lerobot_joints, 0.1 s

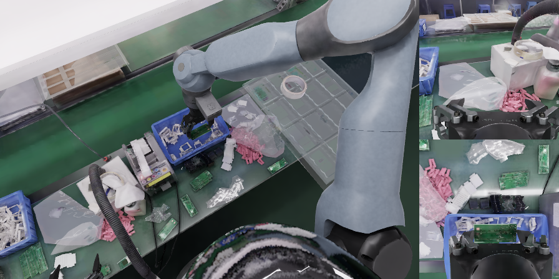R joints -111 -63 64 98 4 38 -43, 460 -164 156, 0 0 -100, 1 100 0, 74. L joints 108 -81 -73 -136 -14 34 45, 304 319 116, 80 -24 -56, -27 -96 2, 103. Camera 98 17 918, 38 -23 -90, -52 -86 0
{"right_j1.pos": -110.5, "right_j2.pos": -63.1, "right_j3.pos": 63.8, "right_j4.pos": 98.1, "right_j5.pos": 4.0, "right_j6.pos": 37.6, "right_j7.pos": -43.1, "right_grip.pos": 72, "left_j1.pos": 108.2, "left_j2.pos": -81.3, "left_j3.pos": -73.0, "left_j4.pos": -136.5, "left_j5.pos": -14.3, "left_j6.pos": 34.2, "left_j7.pos": 45.2, "left_grip.pos": 100}

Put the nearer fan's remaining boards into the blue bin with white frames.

{"right_j1.pos": -110.7, "right_j2.pos": -63.2, "right_j3.pos": 63.7, "right_j4.pos": 97.7, "right_j5.pos": 4.2, "right_j6.pos": 37.9, "right_j7.pos": -43.1, "right_grip.pos": 32, "left_j1.pos": 108.2, "left_j2.pos": -81.3, "left_j3.pos": -73.0, "left_j4.pos": -136.5, "left_j5.pos": -14.3, "left_j6.pos": 34.2, "left_j7.pos": 45.2, "left_grip.pos": 100}
